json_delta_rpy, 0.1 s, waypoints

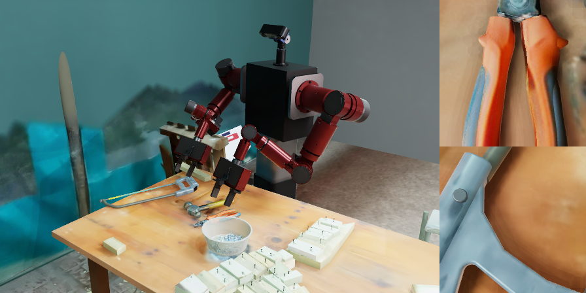R 492 -58 91, 58 14 -80, 37 -92 11, 58. L 501 252 92, 48 1 -87, 3 -100 0, 77. Camera 1338 1475 844, -53 -78 -34, -83 56 0

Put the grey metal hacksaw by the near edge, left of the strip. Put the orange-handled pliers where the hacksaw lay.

{"right": {"position": {"x": 26.4, "y": 29.7, "z": 0.5}, "rotation": {"roll": 6.0, "pitch": -4.7, "yaw": -13.6}}, "left": {"position": {"x": 0.1, "y": 0.5, "z": -0.2}, "rotation": {"roll": 0.3, "pitch": 0.1, "yaw": 0.3}}}
